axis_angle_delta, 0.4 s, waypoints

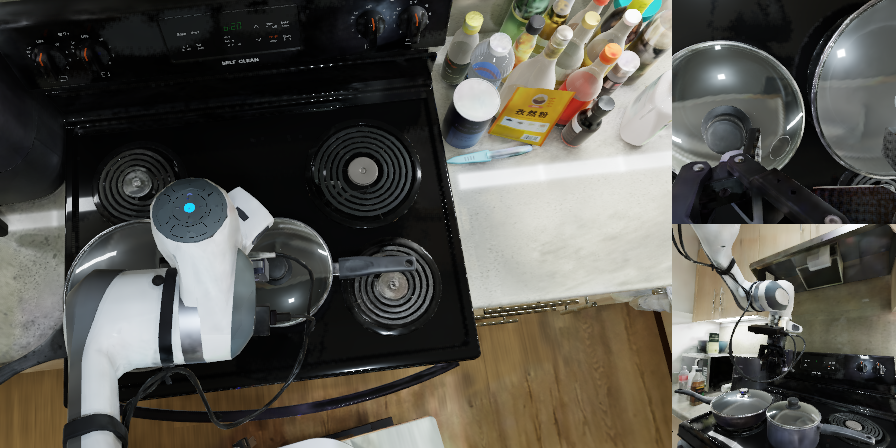R 431 -60 204, 0 13 -99, 21 97 13, 87. Camera 249 -195 1044, 25 -7 -96, -27 -96 0

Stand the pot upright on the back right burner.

position: -0.7 -8.5 0.0; rotation: 0.24 0.14 -0.96 30.8; gripper: 8.7
